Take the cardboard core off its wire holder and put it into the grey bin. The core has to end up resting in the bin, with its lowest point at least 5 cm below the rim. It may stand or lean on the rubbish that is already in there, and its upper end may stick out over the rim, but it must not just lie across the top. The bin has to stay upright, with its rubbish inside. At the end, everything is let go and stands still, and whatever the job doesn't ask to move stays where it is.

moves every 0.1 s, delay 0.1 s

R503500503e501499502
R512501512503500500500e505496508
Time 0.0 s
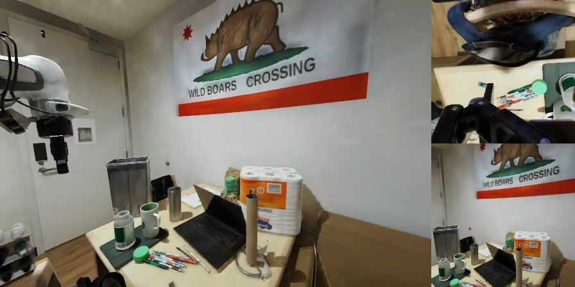C507 R388541361518597487432522570089e327470261

R528501525506500500500e512492518
R547502539509501499500e521488530
R569504550512501499500e531484543
R590505558513502498500e542482554
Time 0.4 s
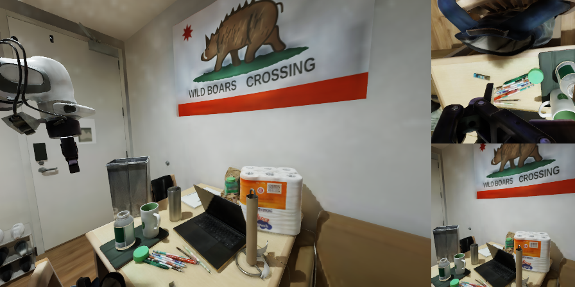C507 R394541368519598495433517572089e329468264

R609509561515502496500e554483562
R625513560516502495500e564487566
R595511543510501496500e552492550
R603514538510502495500e558497549
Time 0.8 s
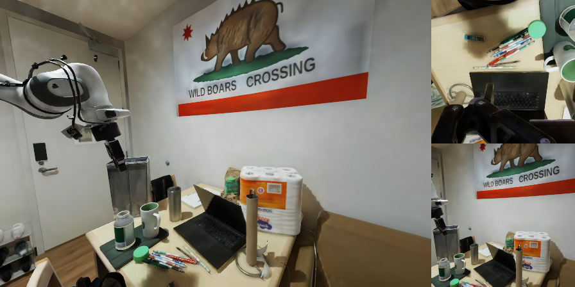C507 R427545385524596512437506577089e343464279

R615515534512503492500e563503548
R636518527515504488500e572509548
R607516516510503491500e557509537
R612523507508503490500e562515536
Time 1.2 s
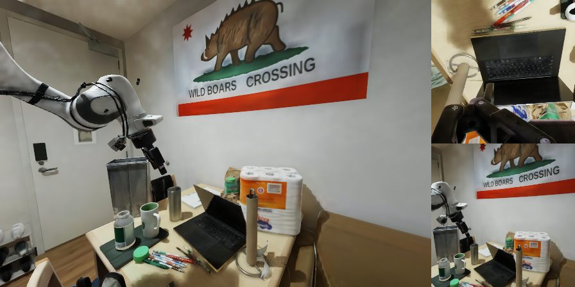C507 R454549392531592523441500580089e357464290

R613525502508503488500e564520533
R622527494510504486500e569526529
R623531482509504485500e572530524
R612533476507504486500e568533519
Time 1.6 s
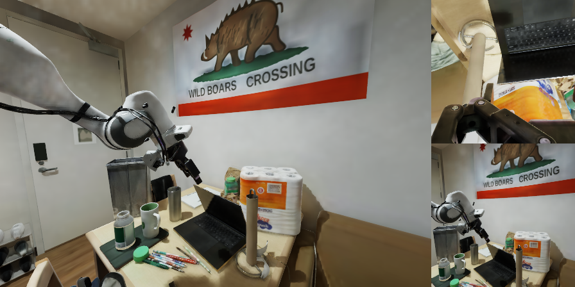C507 R491559389545584531446498584089e376470299

R594529478505503487500e559532514
R572521483504501489500e546527510
R550511491502500492500e531520506
R530502497501499494500e518512504
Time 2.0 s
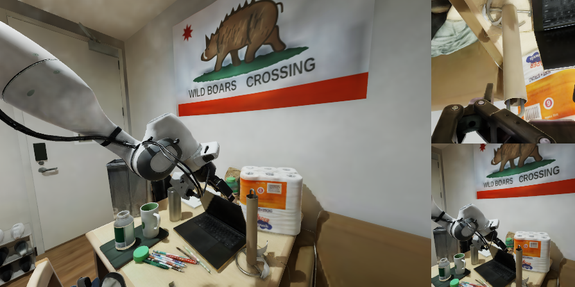C507 R514569381554577533450498587089e390477303

R517496502500498496500
R510493503499498497500
R507493502499498497500
R506494501499498498500
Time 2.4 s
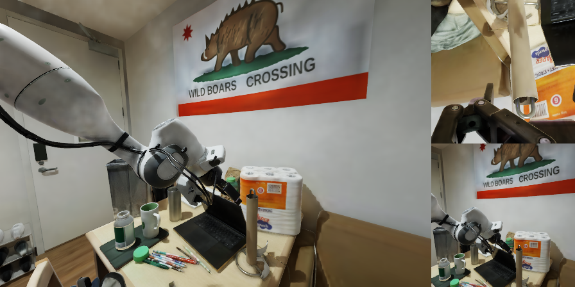C507 R517569381555576533450498587089e393479304

R505495501
R505496500
R504498500
R503500499
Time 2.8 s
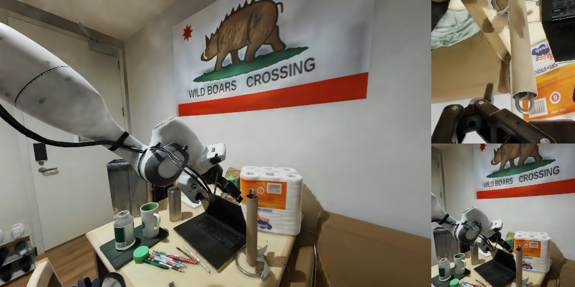C507 R518567382556576534449500586089e393479304

R502501499
hold
hold
hold
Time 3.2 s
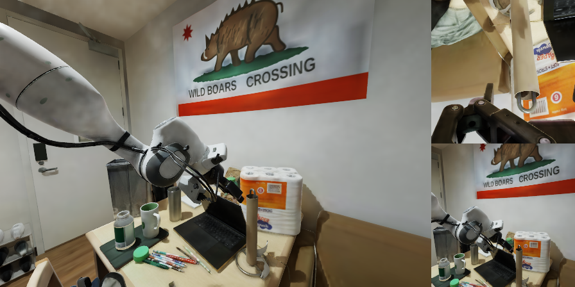C507 R519568381556576534449500586089e394479303

hold
hold
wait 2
R510506508
R521513516
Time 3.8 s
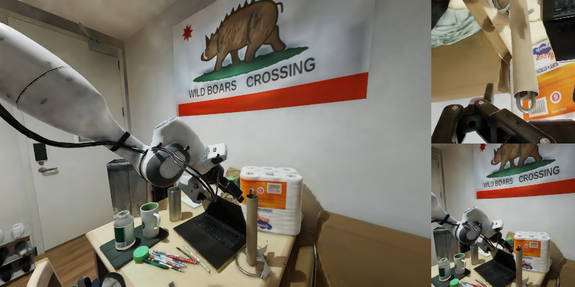C507 R519568382556575534449500586089e395480304

R527516521
R533522526
R534523528
R533522528
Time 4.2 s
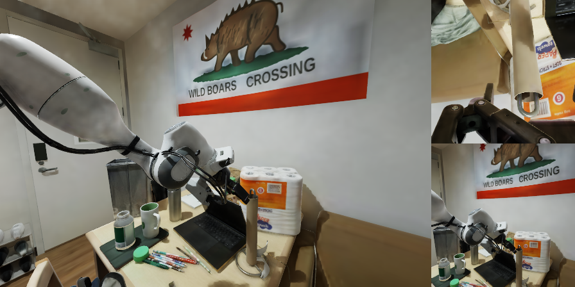C507 R526572386556576534448500586089e401486307

R526516522
R522515518
R518513514
R515513512
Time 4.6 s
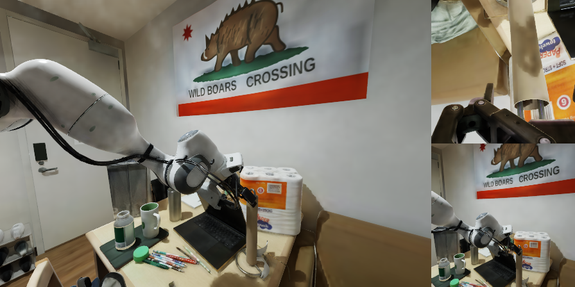C507 R532577391556576534449499586089e406493310

R512512511
R510511511
R508510510
R507509509
